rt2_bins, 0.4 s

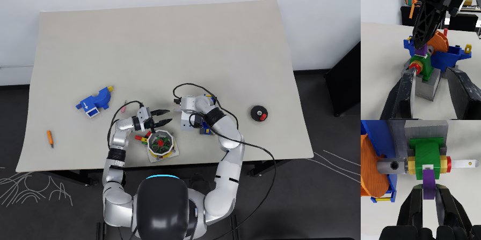R 380 -70 113, 34 -4 -94, 12 99 1, 12. L 344 10 115, 28 -95 -9, -96 -29 2, 31. Camera -10 -36 1051, 34 0 -94, -1 -100 -1

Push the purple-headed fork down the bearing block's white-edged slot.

0 128 128 128 128 128 128 255 128 128 128 128 128 128 157
